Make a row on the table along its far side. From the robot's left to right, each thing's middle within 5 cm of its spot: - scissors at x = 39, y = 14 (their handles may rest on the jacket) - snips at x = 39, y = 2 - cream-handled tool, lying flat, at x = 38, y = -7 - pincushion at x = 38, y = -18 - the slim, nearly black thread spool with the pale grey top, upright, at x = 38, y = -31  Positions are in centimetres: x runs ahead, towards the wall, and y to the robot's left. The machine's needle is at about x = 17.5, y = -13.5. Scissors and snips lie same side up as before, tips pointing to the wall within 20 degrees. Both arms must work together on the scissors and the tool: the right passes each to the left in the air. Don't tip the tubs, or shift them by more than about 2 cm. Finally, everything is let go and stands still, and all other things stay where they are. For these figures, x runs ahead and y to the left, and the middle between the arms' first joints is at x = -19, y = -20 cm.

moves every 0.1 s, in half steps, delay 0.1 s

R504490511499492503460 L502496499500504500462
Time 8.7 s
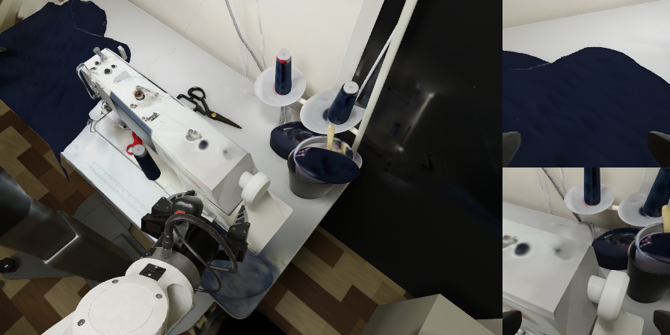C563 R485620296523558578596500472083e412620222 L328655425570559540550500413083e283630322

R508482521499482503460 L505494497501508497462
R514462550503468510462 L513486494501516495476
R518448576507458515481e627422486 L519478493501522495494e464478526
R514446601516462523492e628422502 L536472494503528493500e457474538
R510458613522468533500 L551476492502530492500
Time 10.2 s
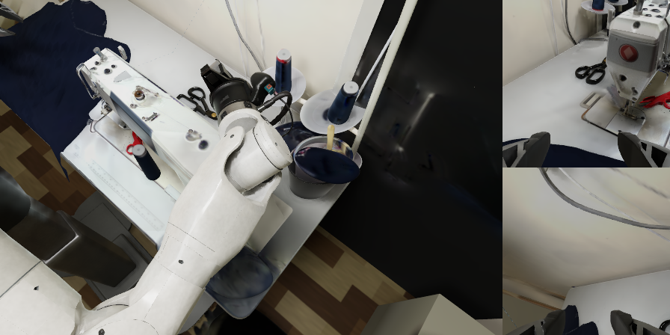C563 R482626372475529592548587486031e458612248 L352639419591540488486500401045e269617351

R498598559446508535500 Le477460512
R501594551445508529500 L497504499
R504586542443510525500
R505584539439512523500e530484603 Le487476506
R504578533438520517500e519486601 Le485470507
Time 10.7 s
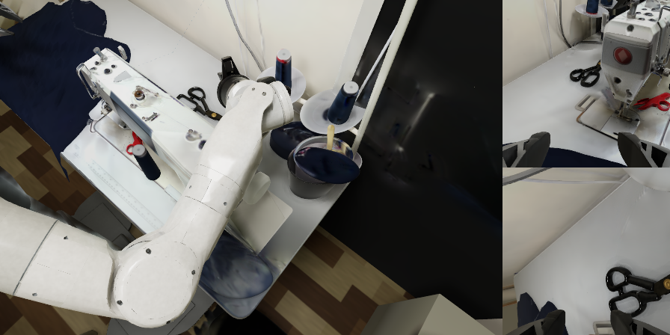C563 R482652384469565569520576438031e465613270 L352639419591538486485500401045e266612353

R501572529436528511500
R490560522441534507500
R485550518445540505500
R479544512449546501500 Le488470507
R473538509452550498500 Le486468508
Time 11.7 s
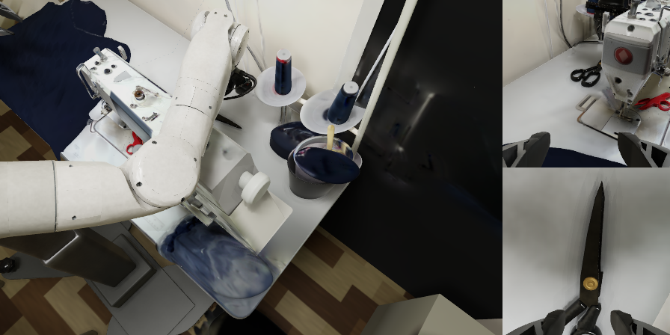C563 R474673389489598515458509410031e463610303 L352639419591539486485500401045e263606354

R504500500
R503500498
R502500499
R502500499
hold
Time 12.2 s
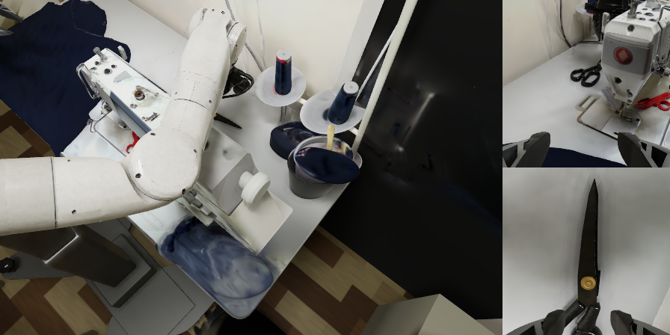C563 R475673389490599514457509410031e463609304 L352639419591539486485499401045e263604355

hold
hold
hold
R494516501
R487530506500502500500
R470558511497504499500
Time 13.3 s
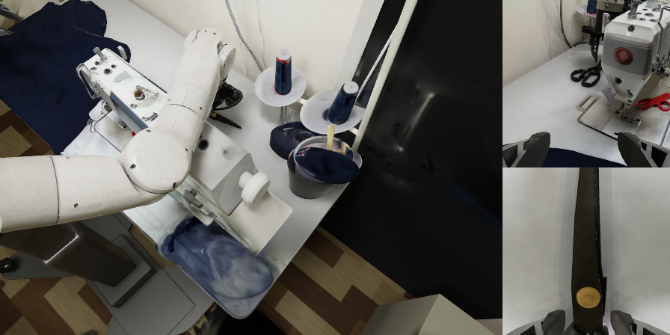C563 R469691393492599514454508412031e458614308 L352639419591539486485500401045e263604355

R494514501501500502477
R495508499501500502477
R496504500500498500488
R497504499500498500489e504494502
R497504499500500500489
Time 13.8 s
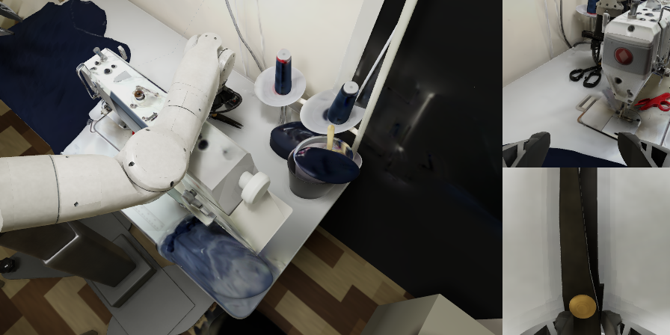C563 R468693394491598515454509412020e457615309 L352639419591539486485500401045e263604355

R501504497497500499489
R501504497
hold
hold
hold
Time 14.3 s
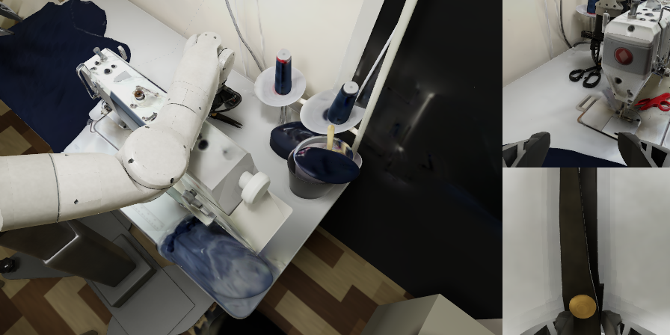C563 R468693394491599514454508412020e457614309 L352639419591539486485500401045e263604355

hold
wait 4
R499488498 L513510502502498499500
R499474498 L524518502502494499500
R498456504 L555540502503490501500
R494442513504498500490 L580556505503484501500
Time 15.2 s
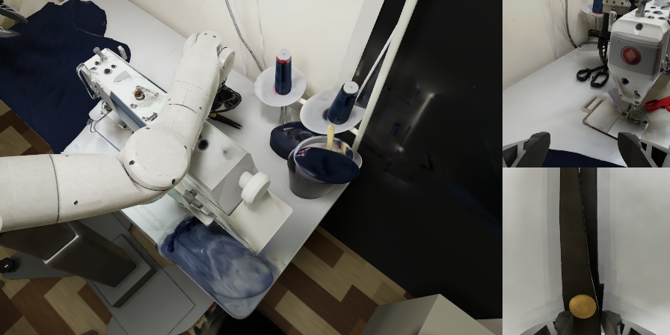C563 R468690392491599512454506412020e457614310 L357643421592539492491502400045e264605357

R471452536507488500490 L604562505501484506500
R447470555507480500490 L614562511501486513500
R417480578508470498490 L618546513500490523500
R407482589508462498490 L617534516498490532500
R398468590508458498490 L599506513499490533500
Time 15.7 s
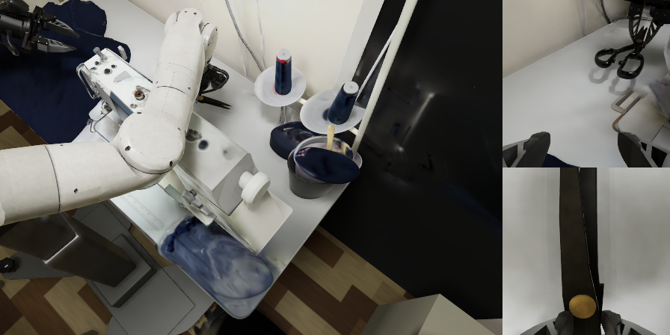C563 R453683406489598515473511404020e453610318 L386658426584554506506502400045e270607371

R402456585505460497490 L578492509500492535500
R405444574503464498490 L555484506500496523500
R410438564502468499490 L537482503499496514500
R429440545497474499490 L516494500500498507500
R442444532497480499490 L508496498
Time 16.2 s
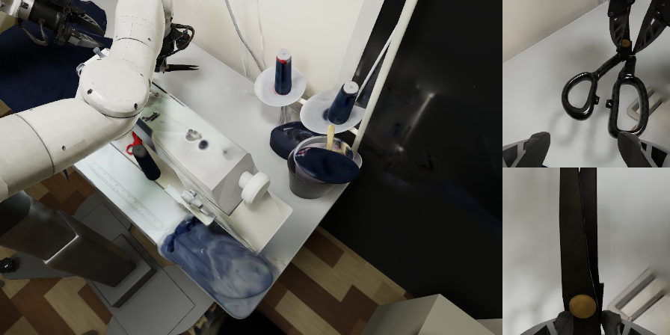C563 R430672422486598511504512401020e439602335 L398655428571569510511503401045e281610385

R466460521497488499490 L501502497
R478472513500494500490 L501502497
R490484506 L501504497
R494488506 Le499492505
R496492505 Le499490505
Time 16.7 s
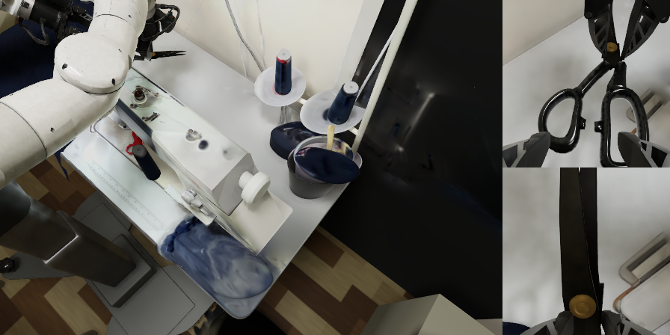C563 R425667424486599509510511401020e433597340 L398656427571569509510502401045e282610386

R498492504
R496492505
R496492505
R498494504
R497498502
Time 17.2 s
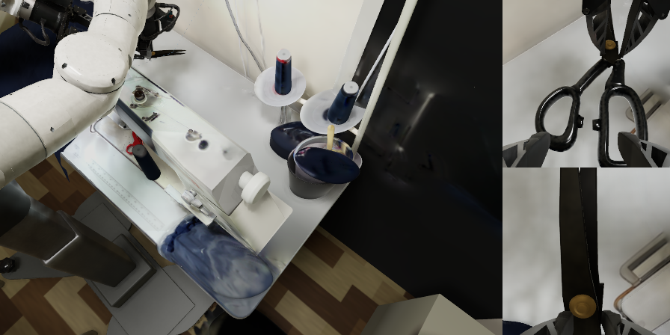C563 R425666424486599510510511401020e433597340 L398656427571570509510503401045e282610386

hold
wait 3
L507508500
L514516501499498498500
L528530500498498497500
L538540501500498496500
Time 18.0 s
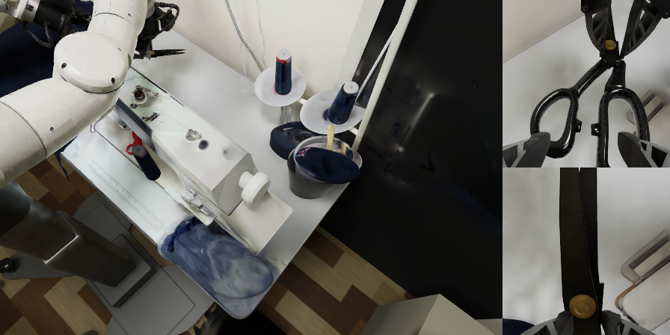C563 R425666424486599510510511401020e433597340 L401659427572569510511502401045e284612386

L536538502
L532530502
L522518505
L514512503
L507506500500500500470
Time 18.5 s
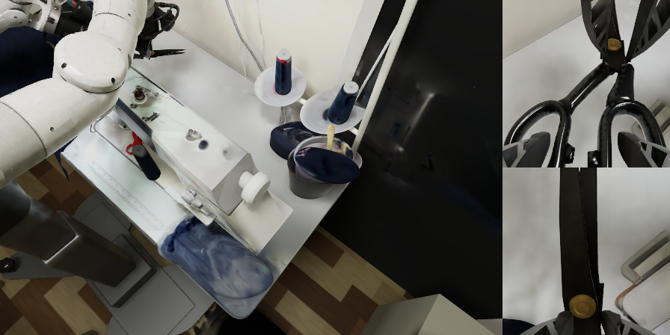C563 R425666424486599510510511401020e433597340 L408666428573568510512502401045e290618387

L503502498500500500470
L503500498500500500482
L503500498500500500487e499492505
L503498498500500500487e499492505
L502498499500500500487
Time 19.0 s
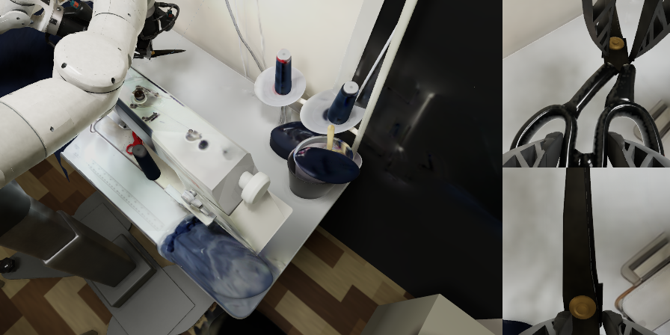C563 R425666425486599510510511401021e433597341 L408666428572568510512502401028e291618387

hold
hold
R500500500498500501520
R500498500498500501520
R502500499499500498514
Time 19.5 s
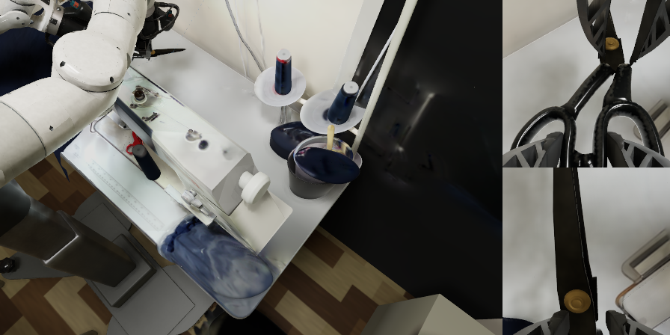C563 R424666425485598510510511401038e433597341 L408667428572568510512502401027e291618387

R505502497
R505494497
R507488496
R508476498502498499496 L489504509499496498490
R509468499 L478508518497490499490
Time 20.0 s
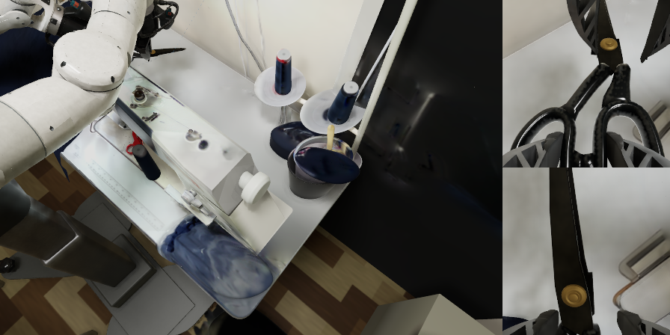C563 R425663424486599509511511401038e436597339 L408666428573568511513501401027e290618386

R525474499508492498500 L451520546495474503490
R540484497515486493500 L431526567493462504490
R563492488522480489500 L412538583492450507490
R572494484525472487500 L408542591492442510490
R583496478527470483500e582504427 L417544587493446511490
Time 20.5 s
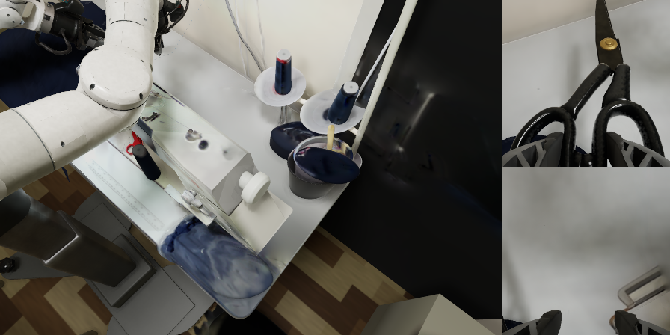C563 R438659423491597522526524407036e448598330 L390674446561572532548498413027e287621382

R585494474528468481500e578500420 L429542587495450510490
R590492467526466477500 L444544574495460508490
R585488467526468477500 L457542561497470507490e522510510
R582488462523470477500 L475546536499484505490e510498513
R582486458522472478500 L487550517501494502490
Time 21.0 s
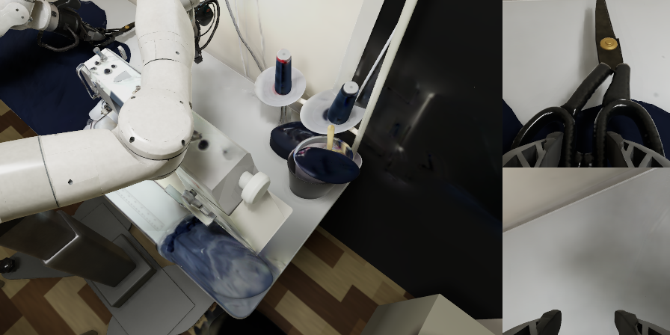C563 R461655416500589545557537427036e465599309 L378684463544576547573500432027e292627379

R580486454519474477500 L495540503
R580486451519474477500e525508417 L496528500
R574482448516474476500e519506419 L497514499498500501514
R575480446515478479500 L495512496499500503512
R572478445513480478500 L497510495499500503508e494490509
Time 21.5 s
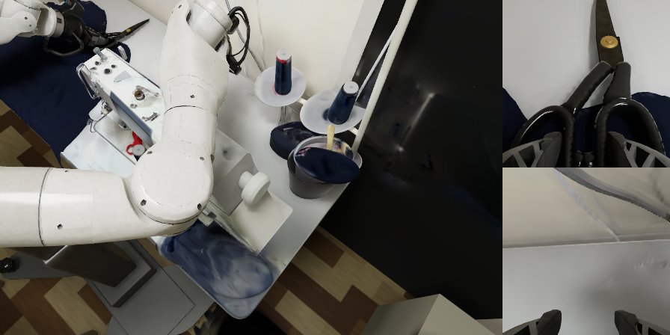C563 R482650404505579561580533450036e472598287 L377689464544576548574500433038e293627380

R575480438510482478500 L497508495e495488510
R568480438509482480500 L491492494
R567482434507482481500 L488478488
R566486432507484481500 L483460484
R566486432506484482500 L480452479
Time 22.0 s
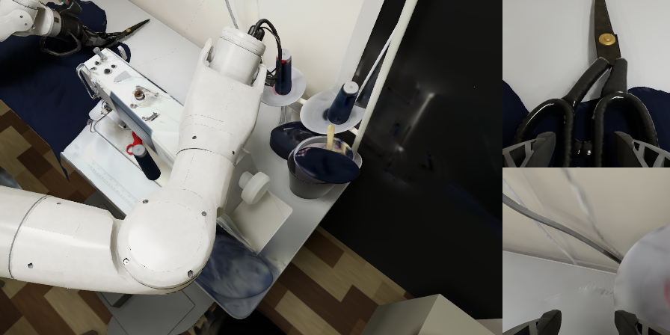C563 R500644388508572569592521468036e474592269 L376685461543576548574500433038e290624381

R565484430504484484500 L503464482503512505508
R570484430504488484500 L526478484509524511508e491462531
R570486427502488485500 L547488481516542523505e506454552
R568488426501486486500 L561494477522558533500
R569488425502488487500 L555498464528566542500
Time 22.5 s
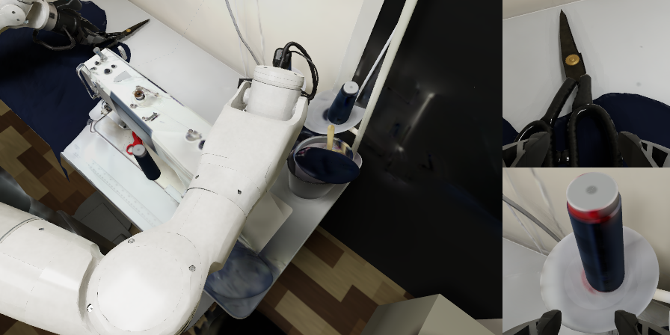C563 R515641370507568573598508483036e472587257 L384679456545578543549519415045e288616387

R568490424500488488500e491498473 L540500455530570550500
R566490420497490488500e491500477 L521502438529572552500
R565488421498490489500 L504500430531570551500
R559488424497490490500 L484504416531570551500
R558486425497490490500 L473504404528572551500
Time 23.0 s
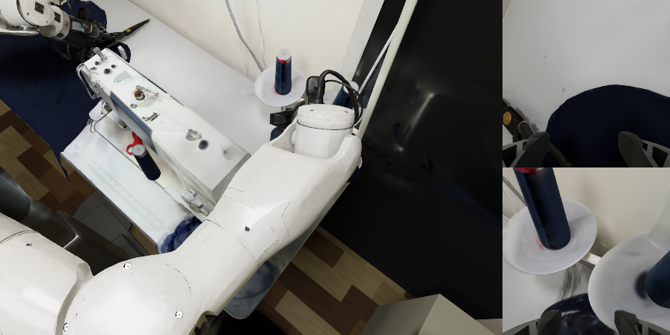C563 R530638350505569572600497496036e471585251 L389678440534584542473551418045e292604397

R548486436497492490500 L459504394527574549500
R542488442497496490500 L456504384526576547500
R530488456496496493500 L458508373523580542500
R523490465 L463508368521582539500
R517492478498498497500 L475510370517582536500e484500489
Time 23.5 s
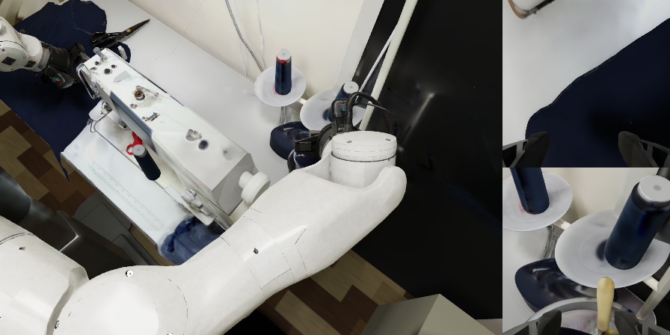C563 R538635338505571571600491502036e470583250 L380679415529585543416544469045e290596400

R514494480 L491510370512586532500e492512491
R509496488 L515512374512588528500
R506498494 L534514374510588524500
L558512383512586521500
L572512395515582517500
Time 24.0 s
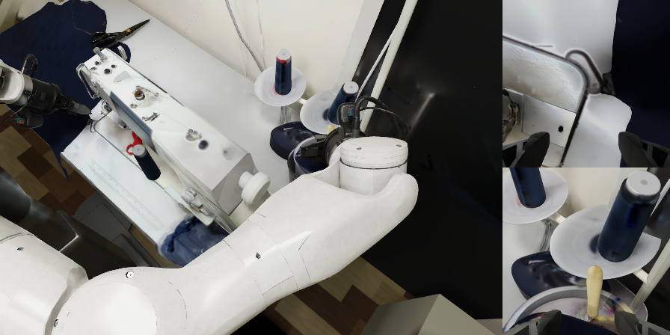C563 R540634335505571570599490503036e470583249 L387680381538588528418518555045e297602400

L578510408517572513500
L577510423518564510500e592556501
L565510437513550506500e573546493
L549510454511534503500
L528508469509522504500
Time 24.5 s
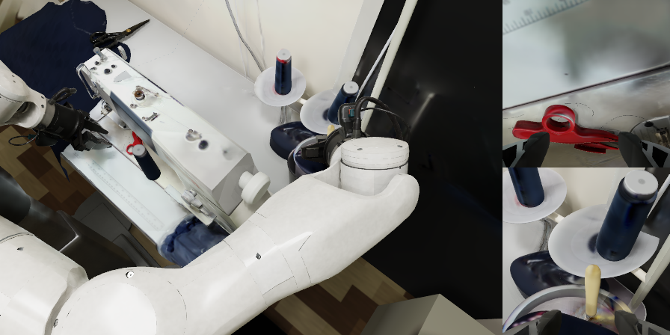C563 R541634335505571570599490503036e470583249 L408681361546586519457503590045e317614402

L516510476507514503500
L503510489502508503500
L493510497
L489510502
L489510502
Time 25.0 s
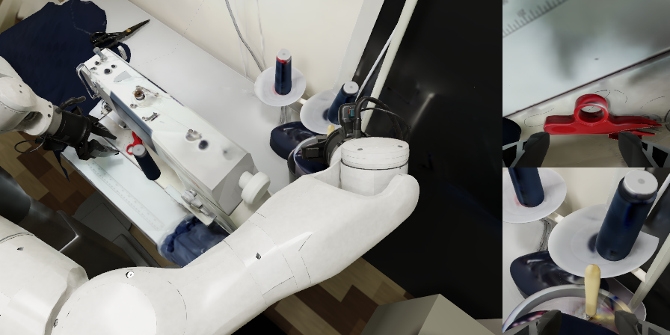C563 R541634335505571570599490503036e470583249 L411680358548586518463501593045e323616402

L489510502
L493506500
L496504500
hold
hold
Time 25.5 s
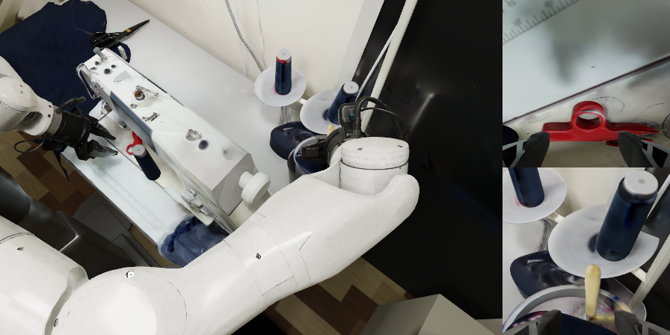C563 R541634335505571570599490503036e471583251 L410682359546587518464500593045e323616402

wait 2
R503510512 L509514504500496500500
R507522524500502500500 L520528509500492500500
R511542542500506500500 L529542513500488500500
R516556553500508500500 L534548517502488499500
R508556551 L526538512502494499500
R506548541 L517524509
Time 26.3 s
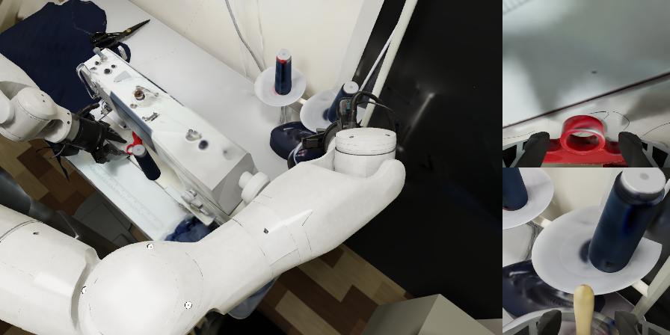C563 R543643346508571570599489499036e473586258 L415691362545587522457499590045e327620400

R506532525 L509510504499498498474
R502522515 L504502500499500498474
R503510505500502500469 L503500498500500500485
R500506500500502500469 L502500499500500500494
R501504497500500500483 L502498499500500500494
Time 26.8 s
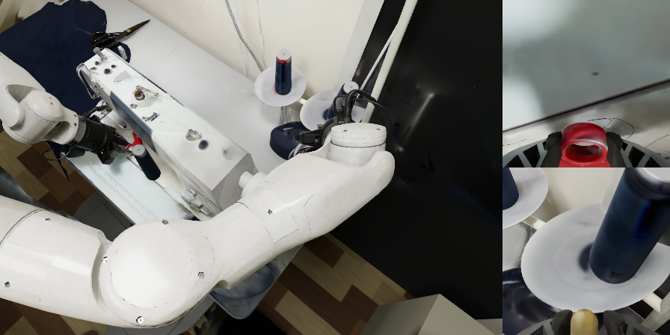C563 R544648350509571570599489499014e474589263 L416693362545587522456500590026e328620399

R499504498498500501491 L502498499500500500494
R501502497498500501491 L502498499500500500504
R501502497498500501491
hold
hold
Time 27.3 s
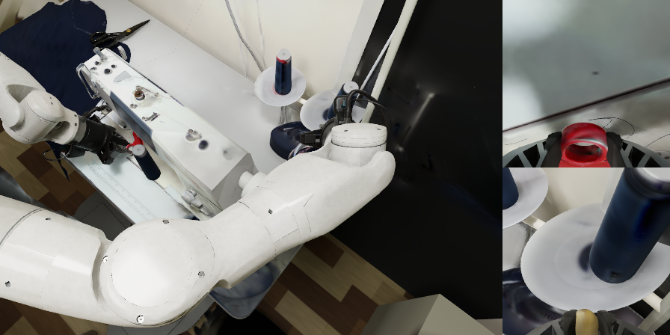C563 R544648350508571570599490499014e474589263 L416693362545587522456500590026e328620399

hold
R500494500 L493490492500500500490
R500486500 L485482483
R498464504 L465474477497504499490
R499444505 L447470478496508500490
R501428509 L419480509493520504490
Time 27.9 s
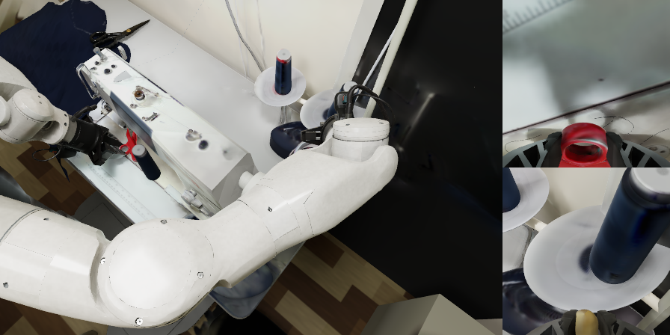C563 R544643350508572569600490499014e474587263 L410688358545587519459501591026e320615400

R500420512 L401492541491530505490
R498428513 L402500578494530506490
R497440511 L416500588496532505490
R481458519505502504490 L440498609504532502490
R465466528506502510490 L455498623507530500490e429442475
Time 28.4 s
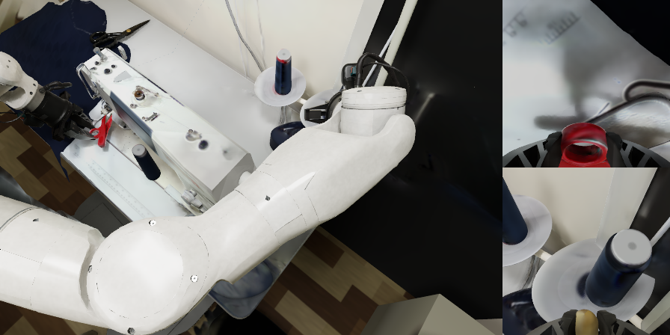C563 R542629352508571570600492498014e474584262 L389687376545589501488505599026e295596403

R441480542505500516490 L479492632509528499490e459466483
R429488552507502519490 L495490639511526498490
R419500559507500524490e497528502 L517486640511526498490
R418508557506500525490e497534507 L527486641511526498490
R416512562507502524490 L544484635510526497490
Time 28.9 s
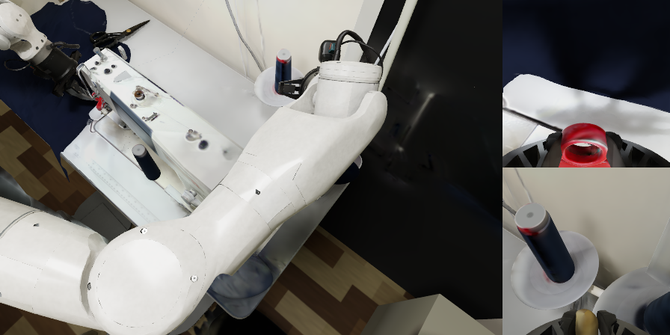C563 R525628365496569573599511495014e474587262 L390684409546589495517497599026e293589403

R416514562507502524490 L546488634508526498490
R418518561506500525490 L552490628504528500490
R418520561506502525490 L551496623502528503490e605522530
R421520562505502523490 L545504609501524506490e614526522
R420522560505502523490 L539510596499520505490
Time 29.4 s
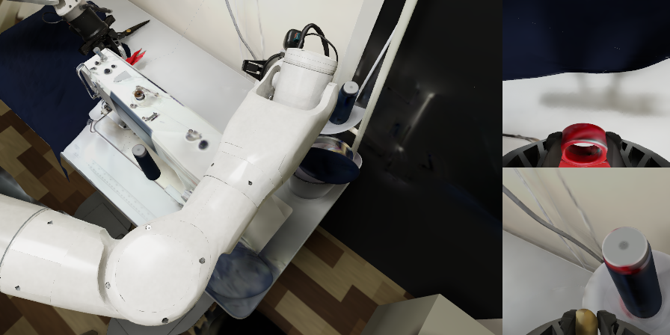C563 R505633380484563576594532493014e473595266 L404682437543589484543496590026e316592410

R421522562502502522490 L528520577497518507490
R421524562502502522490 L518524564498514508490
R422522564502504522490 L502538541500506507490
R423524563500504523490 L493546523
R422520564499504522490 L487540510
